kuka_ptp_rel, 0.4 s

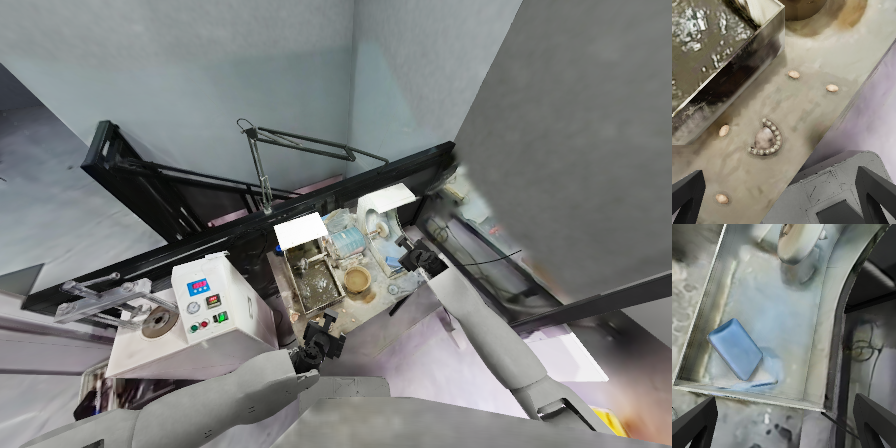R joints -2 -30 21 96 14 -45 19, 595 -258 202, 66 2 -75, 55 -71 45, 78. L joints 5 50 -68 -117 60 22 -46, 306 81 149, 53 -23 -81, -40 -92 0, 89. Torso joints -100. Base. Camera 159 59 943, 63 -1 -78, 0 -100 1

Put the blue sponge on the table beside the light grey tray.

R: PTP_REL {A1 -12.29, A2 -5.71, A3 11.37, A4 -7.02, A5 3.63, A6 -2.29, A7 17.89}
R: GRIP(66.3)
